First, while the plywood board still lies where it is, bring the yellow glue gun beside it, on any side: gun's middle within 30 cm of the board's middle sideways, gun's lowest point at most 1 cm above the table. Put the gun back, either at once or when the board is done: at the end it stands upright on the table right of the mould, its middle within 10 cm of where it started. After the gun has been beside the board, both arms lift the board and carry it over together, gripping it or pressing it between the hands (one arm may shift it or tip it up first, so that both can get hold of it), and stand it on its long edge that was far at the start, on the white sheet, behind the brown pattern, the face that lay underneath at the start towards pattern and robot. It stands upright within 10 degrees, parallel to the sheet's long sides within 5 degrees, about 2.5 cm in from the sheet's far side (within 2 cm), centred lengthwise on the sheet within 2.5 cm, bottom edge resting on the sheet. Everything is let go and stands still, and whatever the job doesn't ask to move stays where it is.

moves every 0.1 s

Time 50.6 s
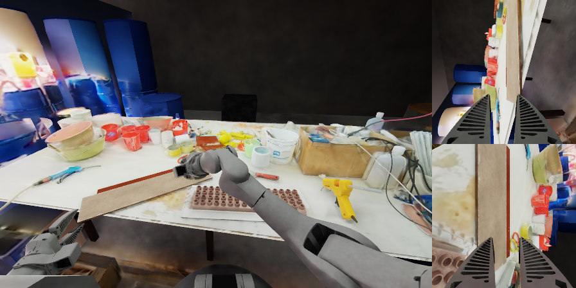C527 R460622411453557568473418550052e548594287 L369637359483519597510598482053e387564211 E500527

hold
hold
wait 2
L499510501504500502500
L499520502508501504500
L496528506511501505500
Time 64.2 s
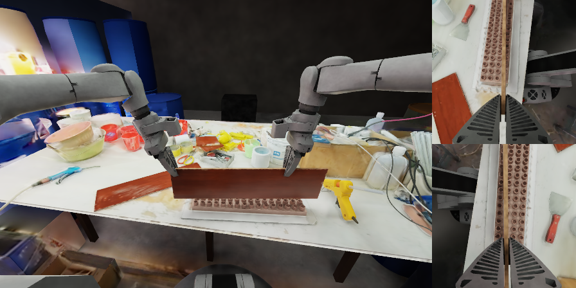C527 R568603387490599504500496600009e614517311 L463601387531595504500504400009e402505309 E500527

R500497501 B522502494
R500497501 B522503493
R500497501 B522503493
R500497502 B522503493
R500497501 B522503493
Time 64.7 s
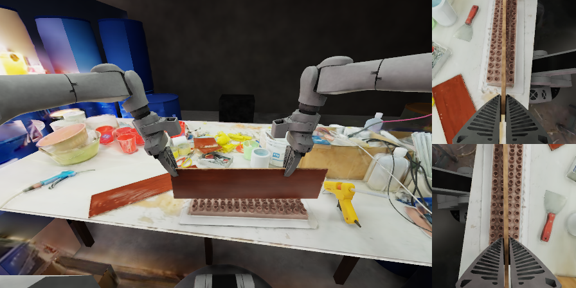C527 R567605385490599504500496600009e613520309 L462604385531595504500504400009e401507306 E500527

R500497501 B522503493
R500497501 B522503493
R500497501 B522503493
R500497501 B522502494
R500497501 B522502494
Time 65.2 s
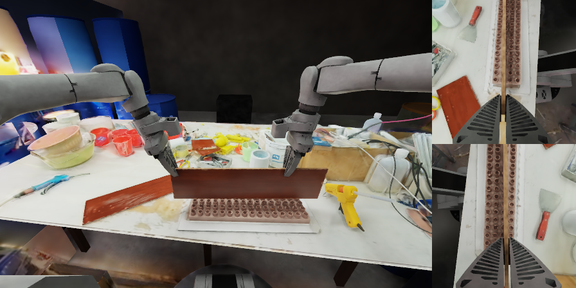C527 R561605383490599504500496600009e607519307 L456603383531595504501504400009e395507305 E500527

R500497501 B522502493
R500497501 B522503493
R500497501 B522503493
R500497501 B522503493
R500497501 B522503493
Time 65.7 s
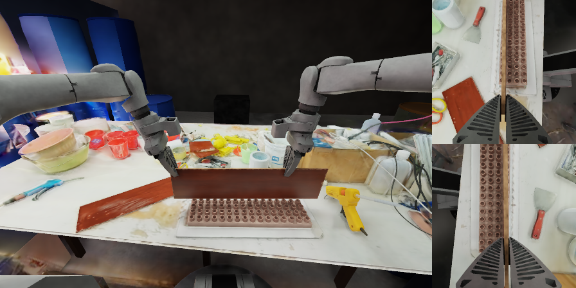C527 R566607387490599504500496600009e611521311 L461605387531595504500504400009e399509309 E500527

R500497501 B522503494
R500497502 B522503494
R500497501 B522503494
R500497501 B522503493
R500497501 B518502495
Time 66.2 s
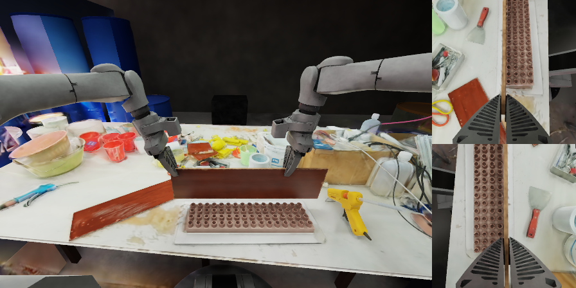C527 R564603385490599504500496600009e610518310 L460602386531595504501504400009e398505307 E500527

R500497501 B513502497
R500497501 B508502498
R500497501 B505502499
R500497501
R500497501
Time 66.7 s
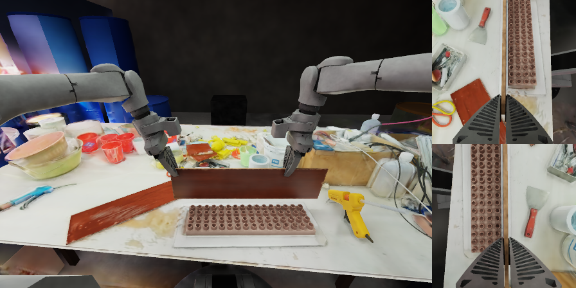C527 R565603384491599504501496600009e610518308 L461602386531595503499504400009e398505308 E500527

R500497501
R499502504499500499493 L499506503
R497507506 L497512505
R497515504 L497520504499500499492
R498519502e496495503 L498522502e505501505
R499513500e497490502 L499516500e505495504
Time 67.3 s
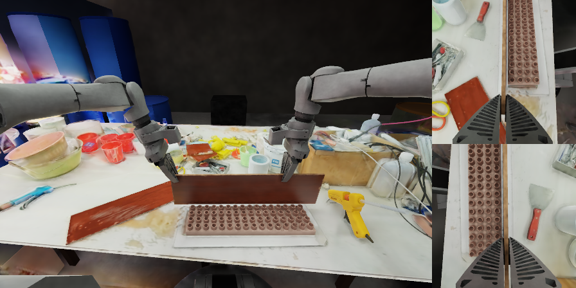C527 R564610384491600502502498600009e608518310 L460610386532595502499502400009e399507309 E500527

R499502506 L500506504
R499504506 L500506505
R500509501 L500511501
R500509500e498494501 L500510499
R500507500e498491501 L500508499e504496502
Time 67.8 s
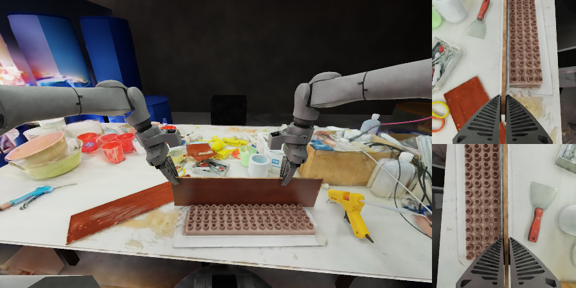C527 R565615384491600502502498600009e608517310 L460614387532595503499503400009e400507310 E500527

R500499505 L500507501e504494502
R499499505 L499502504
R500502503 L500503503
R500504501 L500505501
R500503500 L500504500
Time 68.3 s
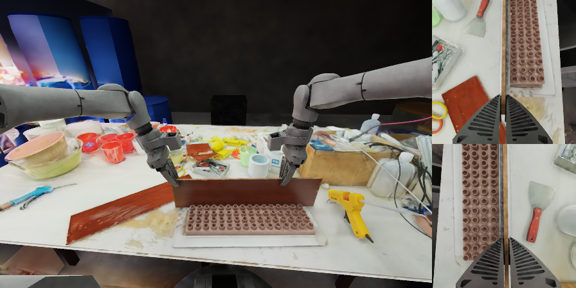C527 R564616386491600503501497600009e607516310 L460616387532595503499504400009e401506311 E500527

Re498494501 L500503500
Re498494501
hold
hold
hold
R500500500500500499514 L500501500500500500514
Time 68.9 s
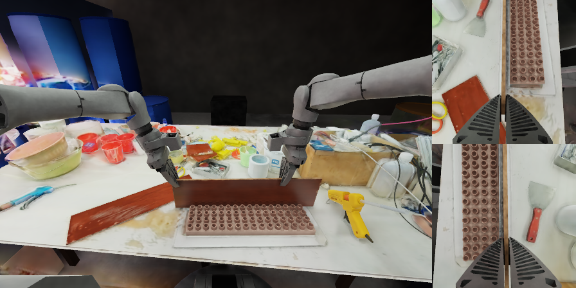C527 R564616386491600504501496600009e607515310 L460616388532595504499504400009e401506311 E500527

R500500500500500499508 L500501500500500500507
R500500500500500500507 L500501500499500500506
R503499502 L498502501
R503499502 L497502501
R503499502 L497502500
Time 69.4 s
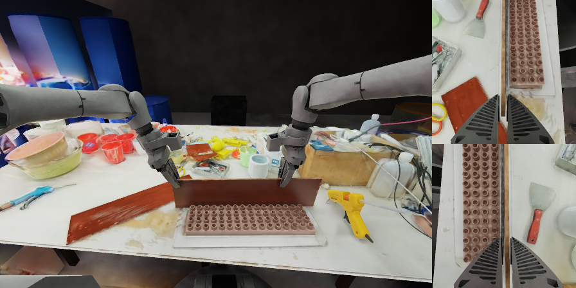C527 R564616386491600503501497600016e607515311 L461616387532595503499504400016e402506311 E500527

R503499501500500499524 L497502500500499500524
R503499501500500499524 L497502500500499500524
R503499501500500499514 L497502501500499500513
R503499502 L498502501
R503499502 L498501501
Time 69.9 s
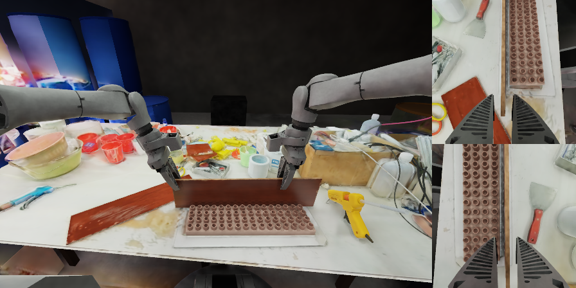C527 R564616386491600503501497600039e607515311 L461616387532595503499504400038e401506311 E500527

R502499501 L498501501
R502499501 L497501501
R502499501 L497501501
R502499501 L497501501
R502499501 L498501501
R502499501 L498501501
R502499501 L498501500
R502500501 L498501500
L498501501
L498501501
L498501501
L498501501
L498501501
L498501501
L498501501
L498501501
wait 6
R500491500 L498492500
R501482500 L496483500
R501472501501500500509 L495472501500500500509
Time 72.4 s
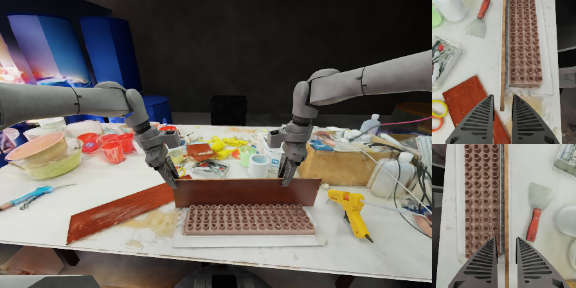C527 R564612386492600503501497600041e607513310 L459613387532595503500503400040e401505310 E500527

R502466501501501500509 L494466501500501500509
R502465501500501500511 L494465501501501501511
R502466502500500500507e499476497 L493467503501500501507e500478493
R500474503501500501505e498478497 L496475502501500500505e502480495
R497479504 L499479503
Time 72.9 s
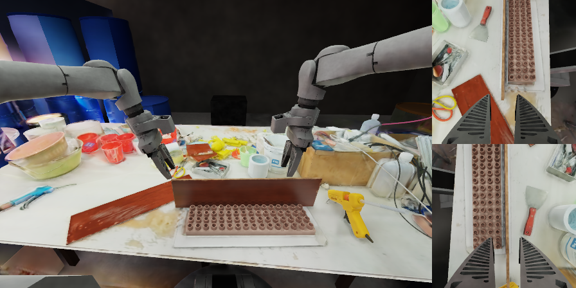C527 R566598385492600503501497600052e607504309 L456599387532595503500503400053e400497307 E500527

R498489503 L501488502
R498496501 L501495500
R498499500 L502498499
L502499499
R498500499 L502499499
R498500499 L502499499
L502499499
hold
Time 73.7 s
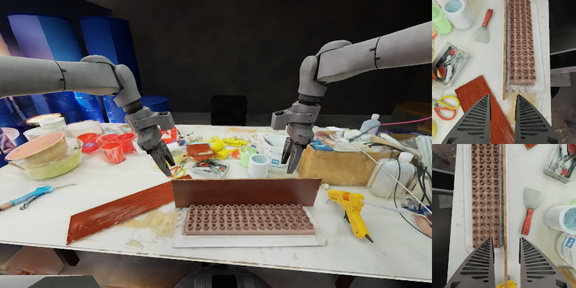C527 R566596386492600504501496600053e607503308 L456597387532595504500504400053e400496306 E500527

hold
hold
hold
hold
hold
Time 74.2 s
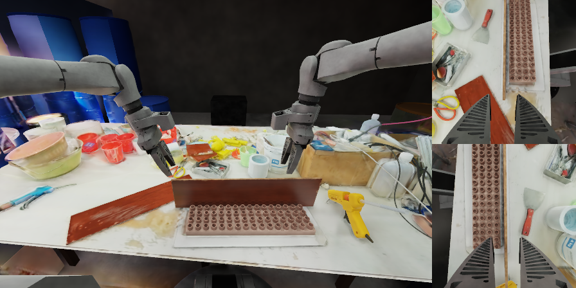C527 R565596386491600504501497600053e607503308 L456597387532595503500504400053e400496306 E500527

hold
hold
hold
hold
hold
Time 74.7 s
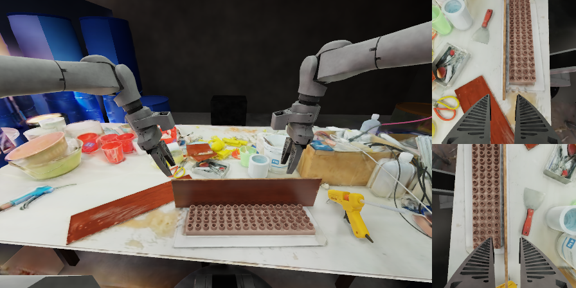C527 R565596386491600504501497600053e607503308 L456597387532595503500504400053e400496306 E500527

done
